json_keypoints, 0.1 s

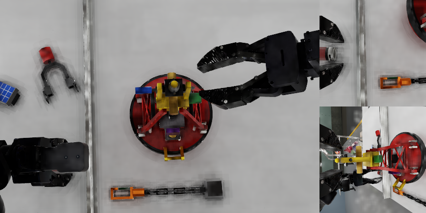R 448 -86 274, 2 88 -48, -100 4 3, 37. L 371 192 26, 8 -27 -96, -99 5 -10, 39. Camera 203 11 1071, 25 -2 -97, -8 -100 0
{"right": {"points": [446.4, -191.6, 332.3, 476.6, -87.5, 273.6, 420.1, -85.5, 275.3]}, "left": {"points": [361.4, 225.0, 141.3, 341.7, 193.6, 23.4, 400.5, 190.5, 29.3]}}

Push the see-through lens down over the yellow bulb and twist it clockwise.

{"right": {"points": [446.2, -191.8, 332.1, 476.6, -87.7, 273.4, 419.8, -85.7, 275.1]}, "left": {"points": [360.9, 221.6, 131.6, 341.1, 190.2, 13.8, 399.4, 187.1, 19.5]}}
